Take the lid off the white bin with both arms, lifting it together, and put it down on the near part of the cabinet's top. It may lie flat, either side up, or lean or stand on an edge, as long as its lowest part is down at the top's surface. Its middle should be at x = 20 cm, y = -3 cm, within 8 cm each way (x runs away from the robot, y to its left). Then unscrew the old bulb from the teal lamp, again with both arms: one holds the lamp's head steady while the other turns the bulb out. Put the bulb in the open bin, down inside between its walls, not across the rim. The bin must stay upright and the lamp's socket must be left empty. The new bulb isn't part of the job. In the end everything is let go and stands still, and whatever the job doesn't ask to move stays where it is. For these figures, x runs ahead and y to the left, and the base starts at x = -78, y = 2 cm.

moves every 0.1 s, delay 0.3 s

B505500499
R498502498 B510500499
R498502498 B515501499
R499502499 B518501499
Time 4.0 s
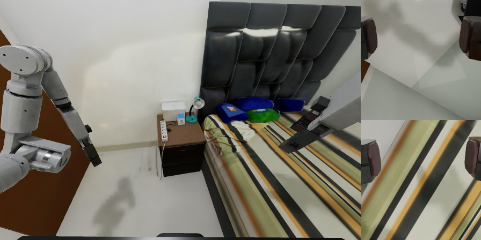C537 R602584328501596529574480564101e616475216 L390633342502599489574491434102e364590316 E500537

B520501499
B520501498
B520501498
B520502498
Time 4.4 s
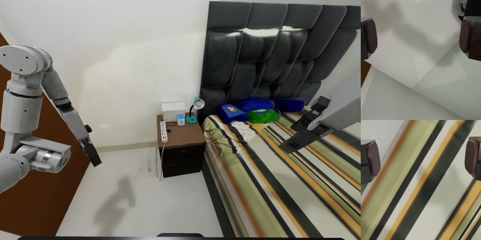C538 R606582332500596529573480565101e621473220 L394631343502599489575491435102e368588316 E500537

B520502498
B520502498
B520502498
B520502499
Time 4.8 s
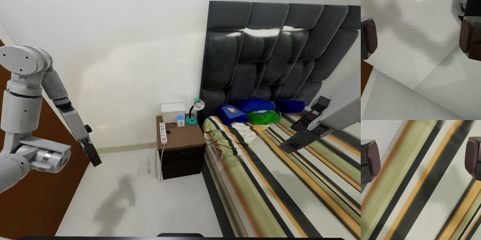C537 R606582328501596529575480564101e619473216 L394632343502599489574491433102e367589317 E500537

B520502499
B520502499
B520502498
B520502498
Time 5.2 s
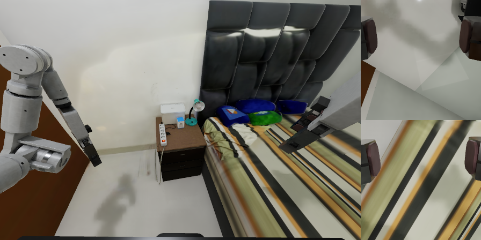C537 R602582329501596529575480564101e615473217 L390632344502599489574491433102e363589318 E500537

B520502498
B520502498
B520502499
B520502499
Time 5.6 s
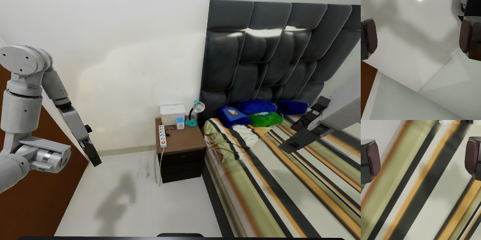C537 R603583333501596529574480564101e617474221 L391632347502599489575491434102e365589320 E500537

B520502498
B520502498
B520502498
B520502498
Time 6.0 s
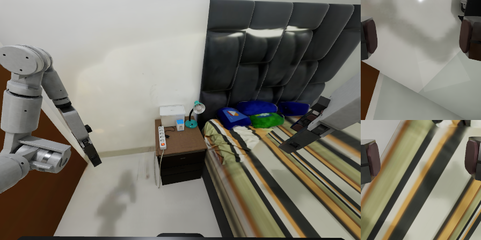C537 R599583328501596529575480563101e612474215 L388632345502599489573491433102e361589319 E500537

B520501499
B520501499
B520502499
B520502498
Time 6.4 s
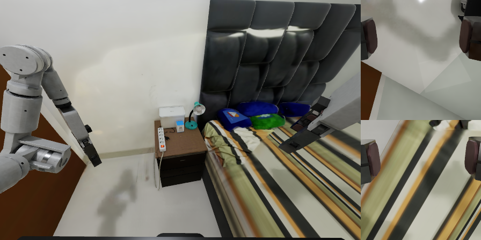C538 R603582327501596529576480562101e615473214 L392632346502599489573491432102e365589320 E500537

B520502498
B519502498
B519502498
B519502499
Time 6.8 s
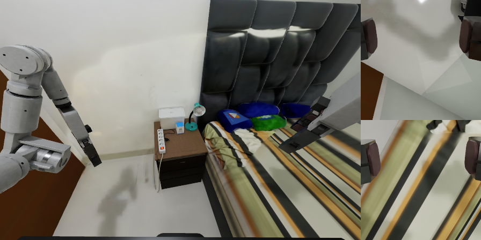C538 R603581331501596529575480563101e616472218 L391630346502599489574491433102e364587320 E500537

B520502499
B520502499
B520502498
B520502498
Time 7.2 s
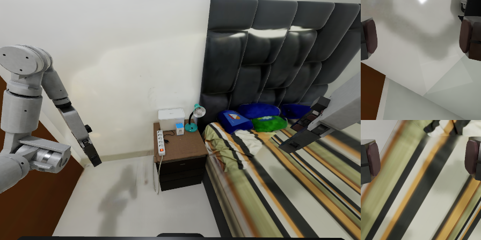C537 R604582332501596529574480564101e619473219 L392631345502599489575491434102e366588318 E500537

B520501498
B520501498
B520502498
B520502499
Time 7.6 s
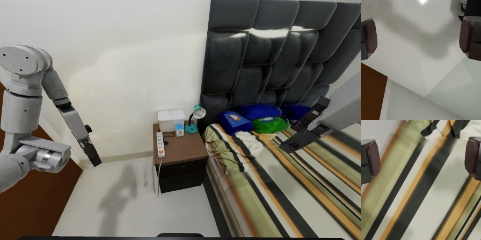C537 R600581332501596529575480564101e614472219 L389630347502599489574491433102e362587321 E500537

B520502499
B520502499
B520502498
B520502498
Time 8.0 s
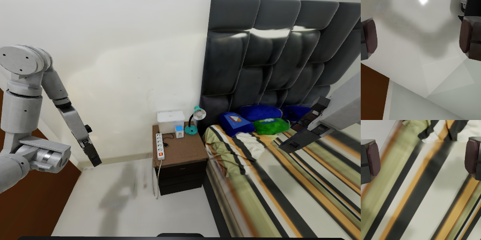C538 R602583331500596529573480565101e618474219 L390632341502599489576491435102e364589314 E500537

B520502498
B520502498
B520502498
B520502499
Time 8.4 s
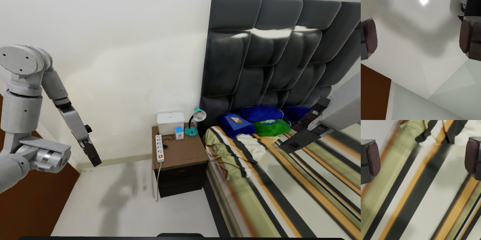C537 R599584335501596529574480564101e613475223 L387633349502599489574491434102e360590323 E500537

B520501499
B520501499
B520501498
B520502498
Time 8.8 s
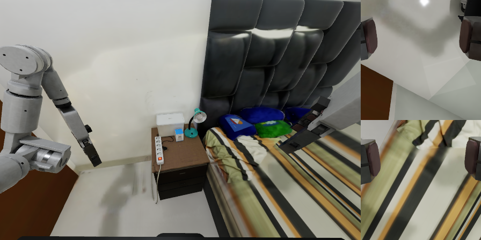C538 R601583329501596529575480563101e614475216 L390633345502599489574491433102e363590319 E500537

B520502498
B520502498
B520502498
B520502499
